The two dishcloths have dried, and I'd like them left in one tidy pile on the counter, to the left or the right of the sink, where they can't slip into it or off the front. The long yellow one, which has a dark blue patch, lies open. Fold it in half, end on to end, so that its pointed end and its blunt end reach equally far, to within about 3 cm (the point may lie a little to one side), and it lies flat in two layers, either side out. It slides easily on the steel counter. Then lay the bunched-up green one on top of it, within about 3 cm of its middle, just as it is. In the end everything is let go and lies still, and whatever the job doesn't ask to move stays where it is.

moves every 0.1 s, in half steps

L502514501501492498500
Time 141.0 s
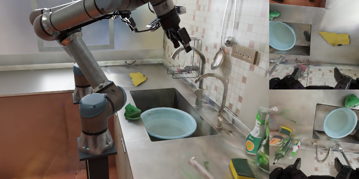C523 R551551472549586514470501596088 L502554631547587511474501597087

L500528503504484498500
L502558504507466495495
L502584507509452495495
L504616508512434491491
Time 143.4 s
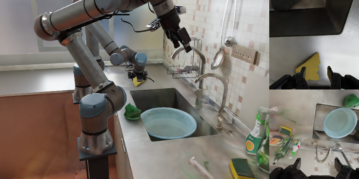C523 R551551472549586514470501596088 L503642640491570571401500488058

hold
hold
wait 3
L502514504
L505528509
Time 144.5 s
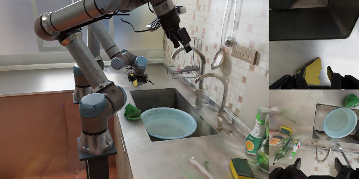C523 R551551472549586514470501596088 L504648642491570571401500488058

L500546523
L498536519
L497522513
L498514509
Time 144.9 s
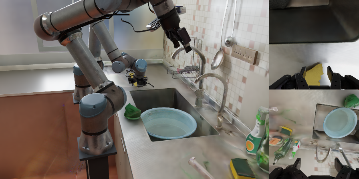C523 R551551472549586514470501596088 L504654644491570571401500488058

L499508504
L500504503
hold
hold
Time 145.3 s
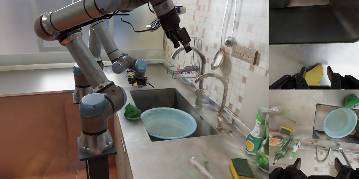C523 R551551472549586514470501596088 L504654645491570571401500488058

hold
hold
L500502500500500500460
L500502500500500500460
L500500500500500500460
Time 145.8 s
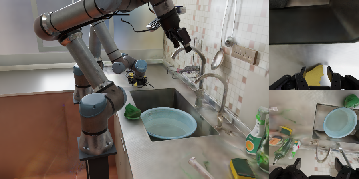C523 R551551472549586514470501596088 L504655645491570571401500488053

hold
L500500500500500500460
L500500500500500500468
L500500500500500500478
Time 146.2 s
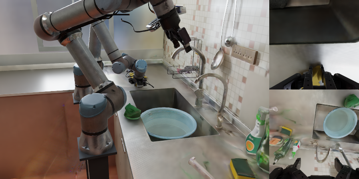C523 R551551472549586514470501596088 L504655645491570571401500488023

L500500500500500500478
L500500500500500500478
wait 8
L498490499492500501490
L500478497483500499490
L501456496465500496490
L502438494452500493490
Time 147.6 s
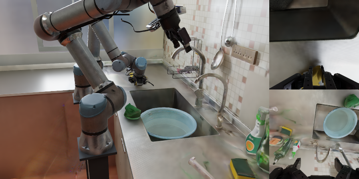C523 R551551472549586514470501596088 L504652645491574567401499488023

L503422492439498490490
L506412489432498490490
L506406487425498489490
L507402485423500488490
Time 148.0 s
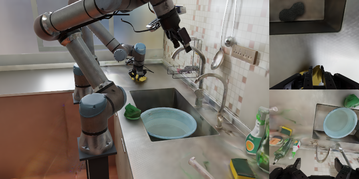C523 R551551472549586514470501596088 L504643644493590544401499486022

L506400482417500486490
L508400481414498486490
L509400479411498483490
L510398477410498485490
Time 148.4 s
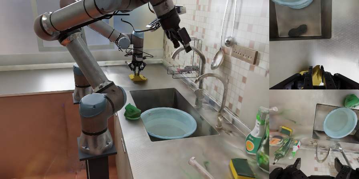C523 R551551472549586514470501596088 L504632641497599510401499486022

L511402476413498485490
L511406476416496484490
L510422480430496486490
L508436483443496488490
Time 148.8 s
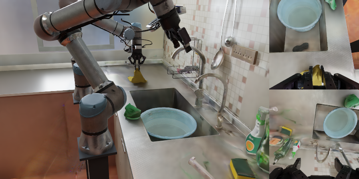C523 R551551472549586514470501596088 L505622638503597476401499485022

L507454491463498492490
L505472494477498494490
L502484497487500497490
L501492498494500498490
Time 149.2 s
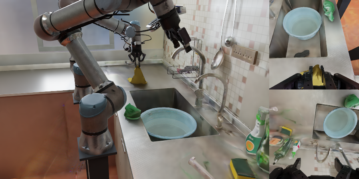C523 R551551472549586514470501596088 L506618637506593464401500484022

L503496500
hold
hold
hold
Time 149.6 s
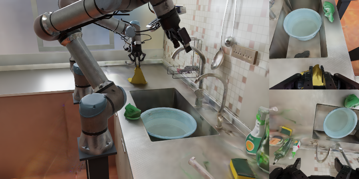C523 R551551472549586514470501596088 L506617637506593463401500484021

hold
L500500500500500500480
L500500500500500500484
hold
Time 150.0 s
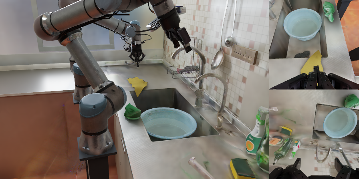C523 R551551472549586514470501596088 L506617637506593463401500484000

hold
hold
hold
hold
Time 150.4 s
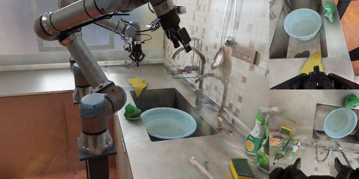C523 R551551472549586514470501596088 L506617637506593463401500484000

hold
hold
L498506493506510505514
L498510486511522509505
L498522473523544516516
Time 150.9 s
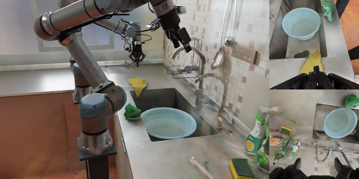C523 R551551472549586514470501596088 L506618637504593465401499488004

L497530462532562520516
L498542448546586529524
L497550436557604535523
L497556429564618538537
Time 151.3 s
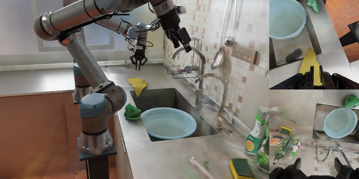C523 R551551472549586514470501596088 L506622631485597483402488518021

L501558424569628542532
L499562423571634543539
L502562423572636544532
L504564427572638544540
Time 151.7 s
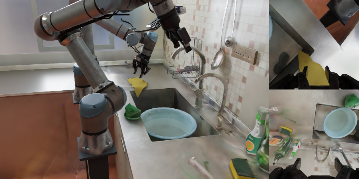C523 R551551472549586514470501596088 L505630621469592524429461558053

L506566431574638545532
L507572439569618542531
L506578447564600538524
L505588458558568530515
